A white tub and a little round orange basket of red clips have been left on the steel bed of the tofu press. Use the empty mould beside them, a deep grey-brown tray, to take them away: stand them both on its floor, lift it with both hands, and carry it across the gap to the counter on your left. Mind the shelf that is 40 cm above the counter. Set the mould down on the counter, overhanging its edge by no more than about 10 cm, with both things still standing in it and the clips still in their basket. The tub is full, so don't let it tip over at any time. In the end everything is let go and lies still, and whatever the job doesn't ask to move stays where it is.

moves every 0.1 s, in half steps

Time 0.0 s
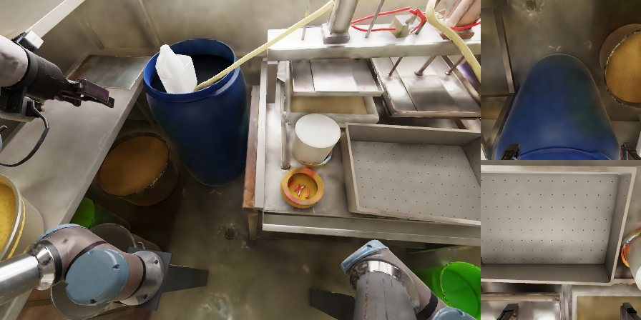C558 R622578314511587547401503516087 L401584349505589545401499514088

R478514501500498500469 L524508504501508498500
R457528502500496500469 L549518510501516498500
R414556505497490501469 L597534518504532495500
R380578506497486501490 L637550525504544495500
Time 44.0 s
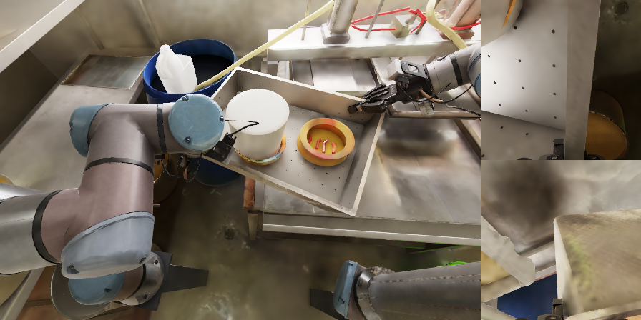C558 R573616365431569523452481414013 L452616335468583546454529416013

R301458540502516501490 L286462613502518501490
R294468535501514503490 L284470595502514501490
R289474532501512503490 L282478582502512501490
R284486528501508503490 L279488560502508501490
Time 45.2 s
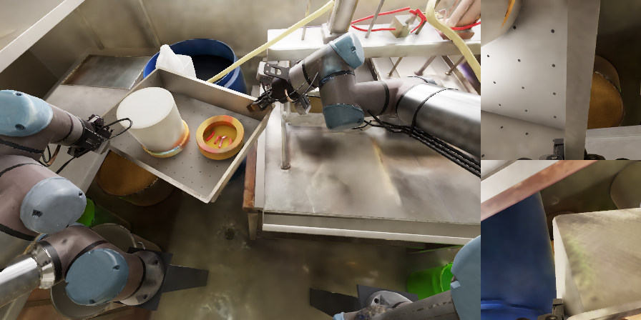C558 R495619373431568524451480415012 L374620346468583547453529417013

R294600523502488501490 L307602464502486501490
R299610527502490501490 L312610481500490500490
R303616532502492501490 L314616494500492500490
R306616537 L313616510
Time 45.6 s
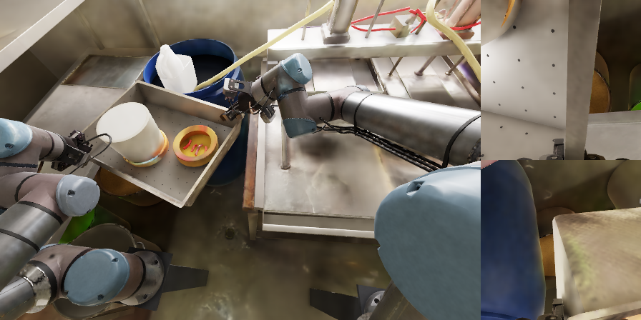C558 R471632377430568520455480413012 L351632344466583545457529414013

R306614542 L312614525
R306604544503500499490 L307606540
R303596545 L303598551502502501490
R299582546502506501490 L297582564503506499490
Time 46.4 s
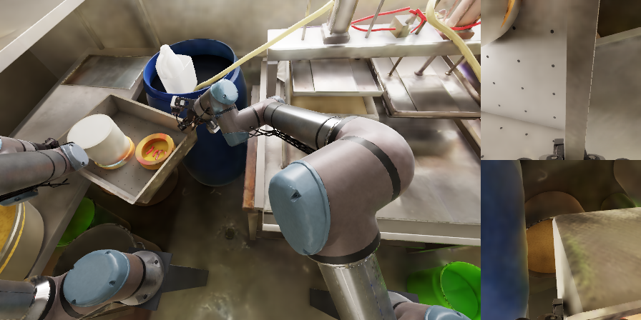C558 R423652387431568523453480414013 L303653357468583545455528415013

R287524523500512500490 L277526578502514501490
R294514516502512501490 L285516575502514501490
R301508513502512501490 L293510569502514501490
R322502507502512501490 L316506562503512499490
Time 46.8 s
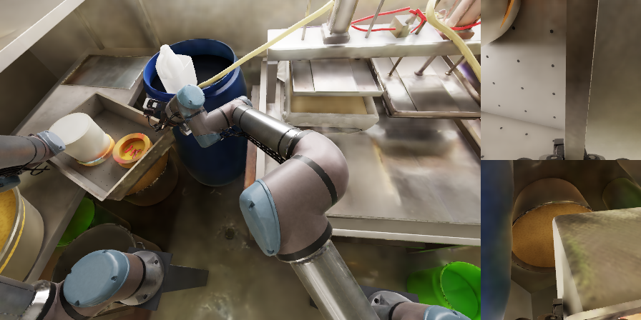C558 R399655390432569526448480417013 L277655366470583547450528418013

R342498505502512501490 L336502554503512499490
R370500502502510501490 L366504545503510499490
R394502500502508501490 L390506537502508501490
R425514498 L425518527502506501490
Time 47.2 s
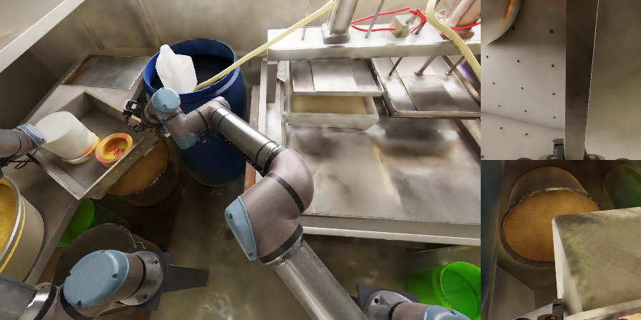C558 R382655391433569529445480419013 L259656371472583548447529420013

R450526498 L449528519
R469528498 L470530513
R484526499 L484528509
R490522499 L493522508
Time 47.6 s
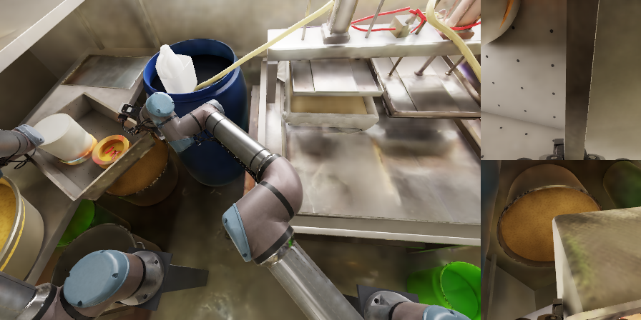C558 R378659391433569529444481419013 L254659373472583549446529421013

R494518500 L498518506
R496512501 L500512506
R497506501 L501508504
L501506503
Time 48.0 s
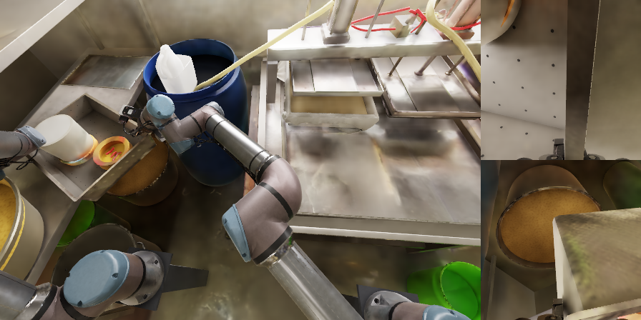C558 R377661390434569529444480419013 L254660373472582549446529421013

L501506503
L502506501
L502506501
L502506501
L504506501
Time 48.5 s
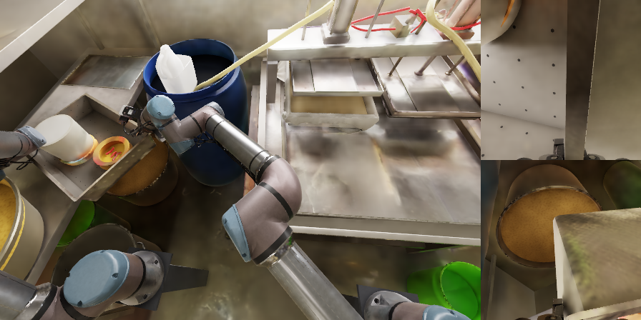C558 R377661391433568530444481419013 L254660373472582549446529421013

R499498502500500500533 L504508501501502498533
R499500502500500500533 L504510501501502498533
R499498502500500500533 L502512501501502498533
R499498502502500501533 L502512501501502498533
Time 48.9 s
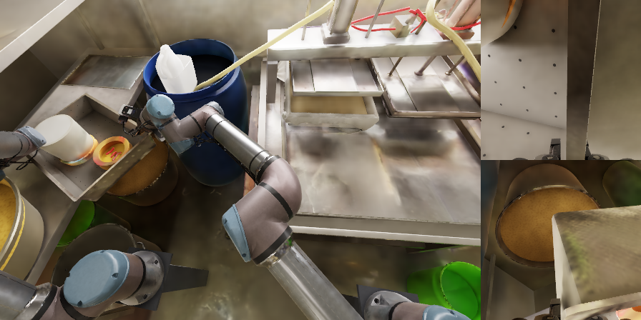C558 R377660390433568529445480419024 L254660373472582550446529421026

R501502503500502500528 L503512499499500497527
R504506501500502500513 L503510499498500499512
R509492499 L500492494502492505500
R516474497 L498476489505484510500
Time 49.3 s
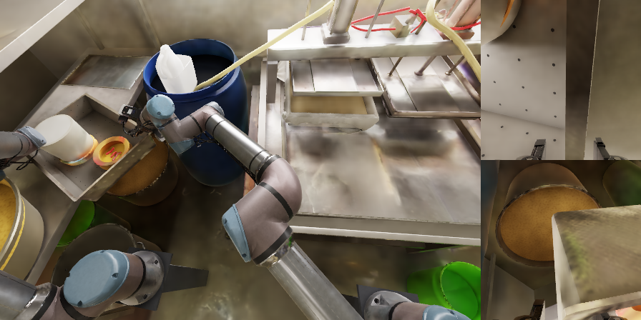C558 R377660390433568530444480419045 L254660373471582550446529421045

R538440494502500501500 L497440478514466522500
R559414493502498501500 L495408466521452532500
R602398492507492504500 L514386458523450544500
R638390492510488508500 L536370451524452555500
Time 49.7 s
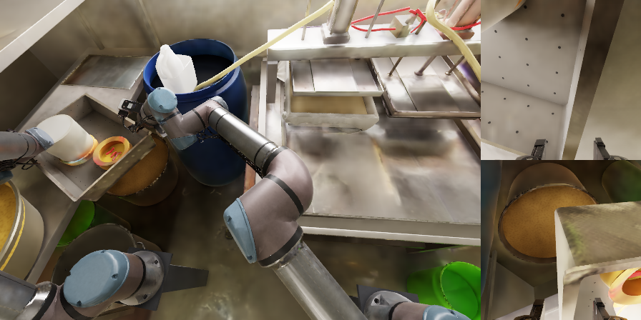C558 R383651389432567530445481418045 L253651370453574549456528415045

R670394490513484511500 L581366449520468566500
R693400492517480512500 L619366448515482575500
R706410490518478515500 L653372448509496579500
R714416491520478515500 L676380448505502580500
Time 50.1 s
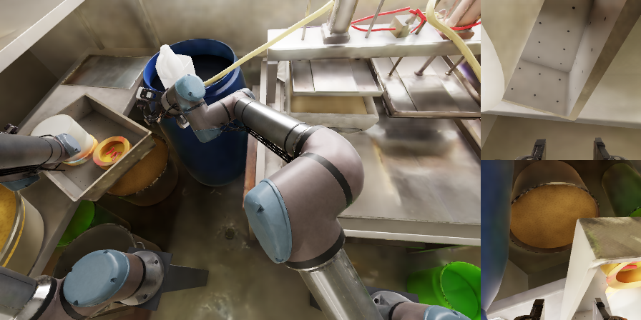C558 R405638389427562528453484413045 L265634365429552547457521412045

R716420491520476515500 L696400452500506568500
R718422492520476515500 L708420459498508556500
R720424492522476516500 L720454469494508536500
R720426492521476518500 L725480479491508520500
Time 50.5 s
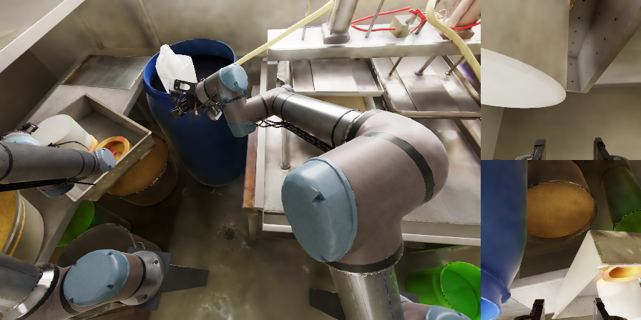C558 R431629388420555525463488408045 L290624361420534549450509414045

R720426492521476518500 L726506488489506507500
R718426492521476518500 L726522493488506498500
R707430492520476515500 L727532497486506491500
R697434493518478515500 L726536499485506489500
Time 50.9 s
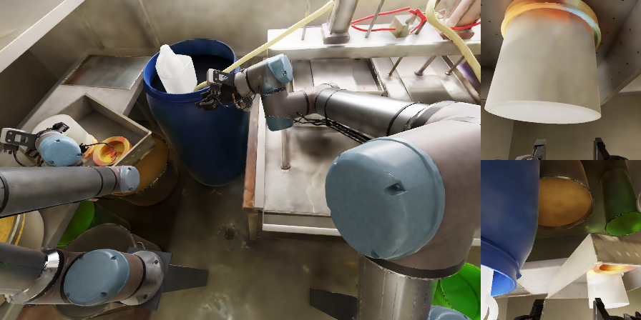C558 R457619387414547521474495404045 L318625360421537550448505414045

R664444495515482511500 L728540501485506489500
R637454496513486511500 L724540500485504489500
R594470498508490507500 L672532497490504492500
R558482498505494504500 L676532497488504492500
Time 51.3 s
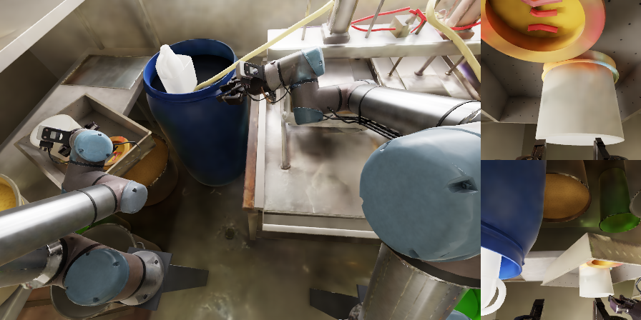C558 R473613387411542517481499402045 L343630361424543549447503415045

R532492498 L687534498489504490500
R517496499 L703536499487504489500
R511500499 L716536499487504487500
R506500500 L720546499486504487500
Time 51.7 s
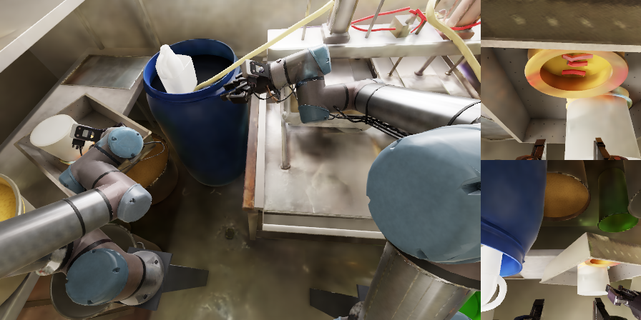C558 R476612386410541517482500402045 L367634362428550548445501416045

R504502501 L719554501486504487500
L688576500487506487500
L657598503489506490500
L604624506494506494500
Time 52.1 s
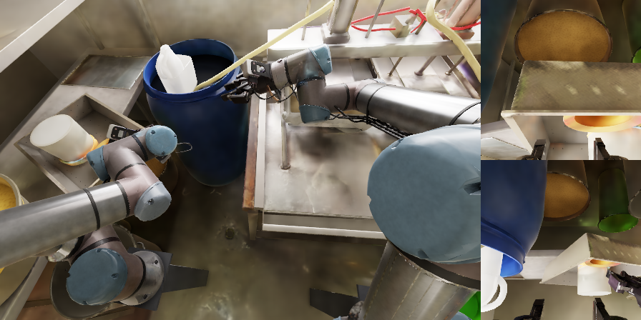C558 R477613386410541517482500402045 L390642363432556547443500418045

L558642509495506496500
L518630515499506497500
L488612517
L480576514
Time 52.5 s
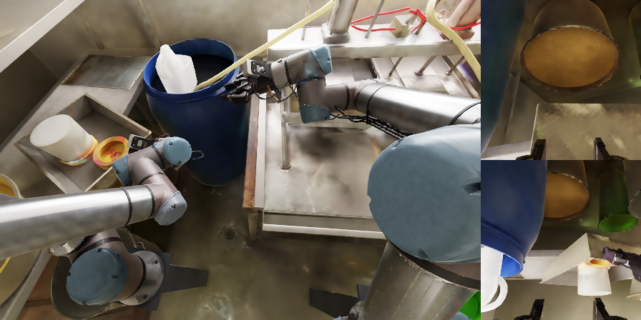C558 R477613386410541517482500402045 L395657365434557548441500419045

L480546508
L486526504
L492514499
L494508498
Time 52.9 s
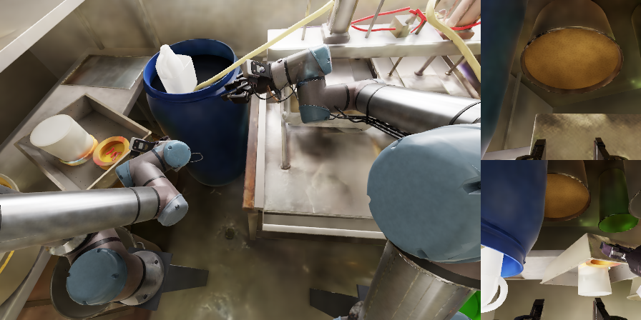C558 R477613387410541517482500402045 L394661366434557549441501419045

L494506498
L496504499
L496504499
L499502497
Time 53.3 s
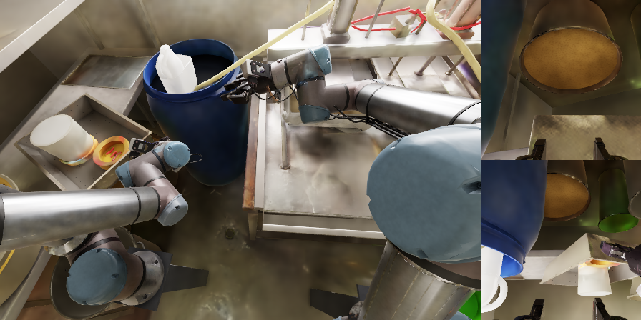C558 R477613387410541517482500402045 L393662366434557549441500419045

hold
hold
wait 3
L496498507
L488498511
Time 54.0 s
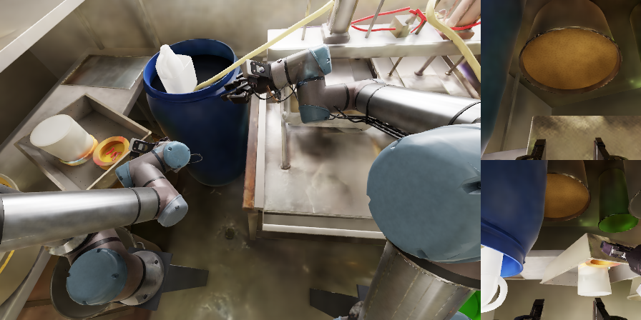C558 R477613387410541517482500402045 L393662366434557548441500419045

L482498517
L476498519
L474498521
L473498523
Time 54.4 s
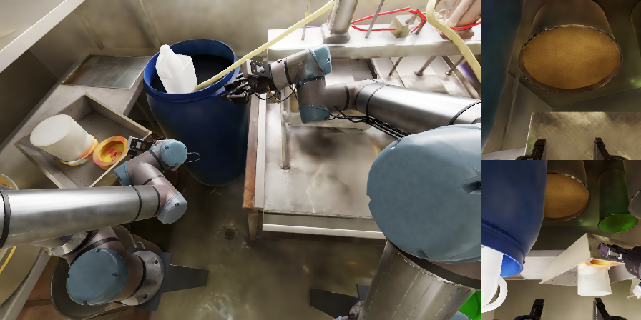C558 R477613387410541517482500402045 L390662368434558548441500419045

L474498527500498500500
L475498531500496500500
L472498539500492500500
L469498549500490500500
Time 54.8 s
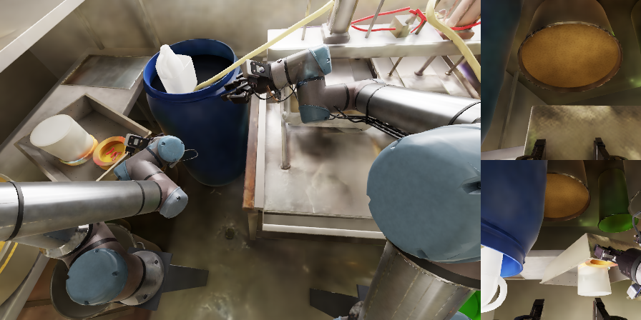C558 R477613387410541517482500402045 L387662371433558547442500419045

L464500555500488500500
L459500560500488500500
L455500563500486500500
L455500563500486500500
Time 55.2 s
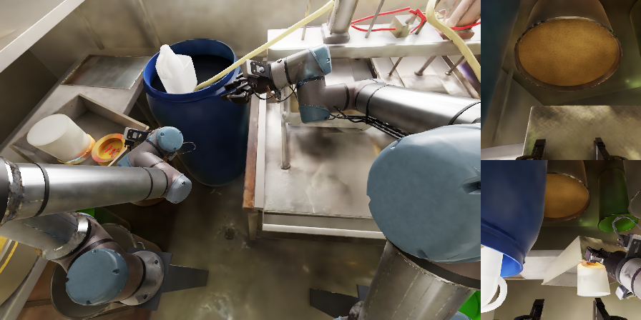C558 R477613387410541517482500402045 L383662378431558544446500416045

L453500564500486500500
L451500564500486500500
L449500563499486502500
L448500560499486502500
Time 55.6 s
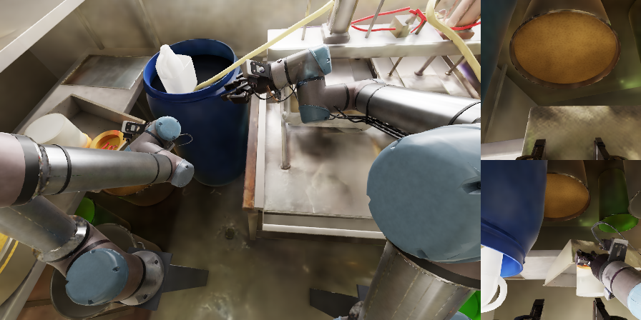C558 R477613387410541517482500402045 L378662385429558540451500413045

L448500560501486503500
L446500560502486501500
L446498560502486501500
L444498559500484500500
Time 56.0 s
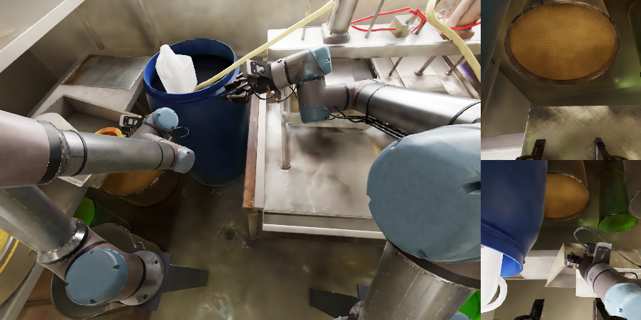C558 R477613387410541517482500402045 L372662392427558536456500410045

L444498559500484500500
L443500557500484500500
L441500556500486500500
L441500554499486502500
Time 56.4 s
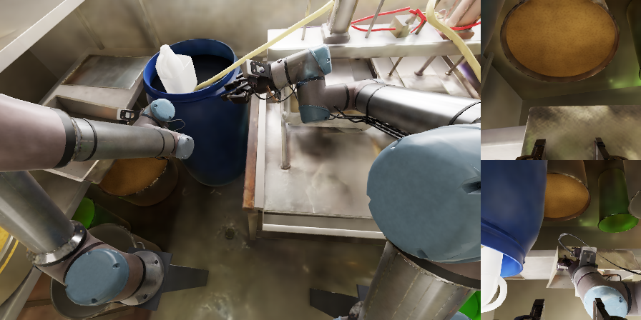C558 R477613387410541517482500402045 L366662399425558531462500408045

L440500553499486502500
L440500553499486502500
L438500553500486500500
L436502550500486500500
